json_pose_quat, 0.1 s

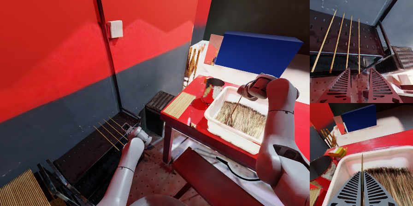R 718 -541 180, 70 -39 -60, -62 -75 -23, 5. L 591 177 -81, 60 26 -76, 71 -62 35, 53. Base. Camera 55 26 642, 78 0 -63, 0 -100 0
{"right": {"position": [0.718, -0.541, 0.180], "rotation": [0.051, 0.823, -0.350, 0.444], "gripper": 0.005}, "left": {"position": [0.591, 0.177, -0.081], "rotation": [0.027, 0.831, 0.436, 0.345], "gripper": 0.053}, "base": [0.000, 0.000, 0.000]}

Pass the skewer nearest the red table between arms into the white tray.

{"right": {"rotation": [0.051, 0.823, -0.351, 0.444], "gripper": 0.000}, "left": {"position": [0.591, 0.179, -0.083], "rotation": [0.023, 0.830, 0.439, 0.344], "gripper": 0.055}}
